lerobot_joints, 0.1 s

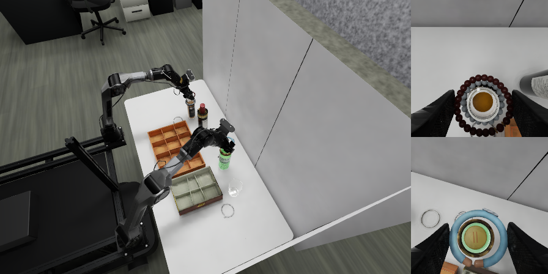R joints 21 126 -137 -4 67 1, 537 -106 280, 62 22 -75, 34 -94 1, 61. L joints -1 108 -98 1 54 0, 490 315 204, 46 1 -89, 3 -100 0, 61. Camera 246 -579 1133, 20 52 -83, 93 -36 0
{"right_j1.pos": 20.7, "right_j2.pos": 125.9, "right_j3.pos": -137.4, "right_j4.pos": -3.9, "right_j5.pos": 67.3, "right_j6.pos": 0.9, "right_grip.pos": 61, "left_j1.pos": -0.9, "left_j2.pos": 107.6, "left_j3.pos": -97.7, "left_j4.pos": 0.7, "left_j5.pos": 53.5, "left_j6.pos": -0.4, "left_grip.pos": 61}

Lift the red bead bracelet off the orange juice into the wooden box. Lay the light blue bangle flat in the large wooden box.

{"right_j1.pos": 20.6, "right_j2.pos": 126.2, "right_j3.pos": -137.7, "right_j4.pos": -3.1, "right_j5.pos": 67.5, "right_j6.pos": 0.0, "right_grip.pos": 56, "left_j1.pos": -0.9, "left_j2.pos": 106.5, "left_j3.pos": -98.9, "left_j4.pos": 0.6, "left_j5.pos": 55.1, "left_j6.pos": -0.3, "left_grip.pos": 56}
